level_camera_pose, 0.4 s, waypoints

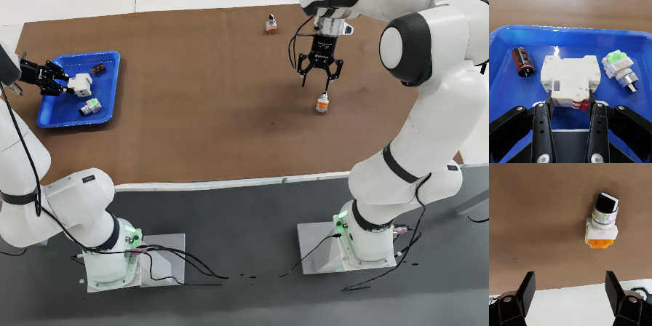R 218 874 704, -13 82 -56, 97 0 -23, 73. L -641 920 758, 73 68 10, 15 -1 -99, 46. Camera 967, -2 90 43, 100 2 0
R555719426487582444597500477073 L340730440573568510515499401046

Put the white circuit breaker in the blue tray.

L338733440574567510514500401006
